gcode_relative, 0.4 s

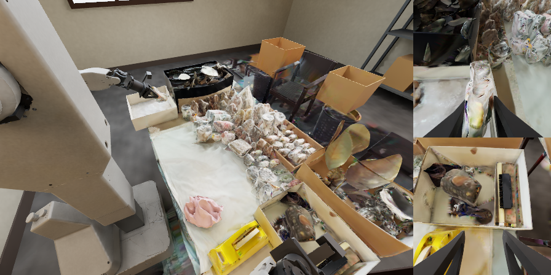R 554 -555 192, 66 4 -75, 7 -100 0, 49. L 364 399 191, 76 -4 -64, -4 -100 1, 32. Camera 298 -517 721, 28 64 -72, 92 -40 0

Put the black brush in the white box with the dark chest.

T1 G91 G1 X0.0 Y0.0 Z0.0 A0.0 B0.0 C0.0 S49.2
T2 G91 G1 X-1.7 Y3.9 Z-1.8 A-0.1 B0.0 C0.3 S21.8
